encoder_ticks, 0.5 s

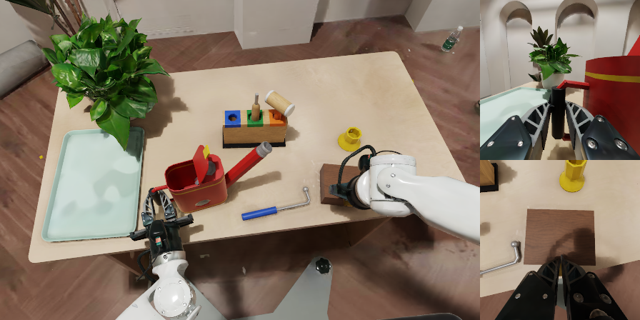R joints -40 -24 13 -115 127 22 -66, 374 -246 61, 30 -5 -95, -18 -98 0, 0. L joints 100 -51 -47 -97 -22 -29 54, 416 247 81, 98 21 0, 21 -98 3, 19. Camera 93 63 817, 48 -4 -88, -8 -100 0
1593,1780,2200,735,3496,2297,1298,0,3189,1464,1510,948,1799,1713,2662,19

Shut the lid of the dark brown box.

1652,1793,2222,711,3540,2479,1311,30,3189,1464,1510,948,1799,1713,2662,0
